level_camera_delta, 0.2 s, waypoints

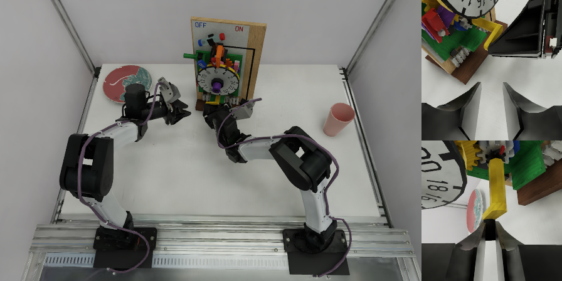R -17 826 609, -16 20 97, 46 88 -11, 14. L -98 806 587, 88 22 42, 40 13 -91, 30. Camera 962, -1 87 50, 100 1 0

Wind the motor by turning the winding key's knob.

R510536490497500497486 L500500500501500500501
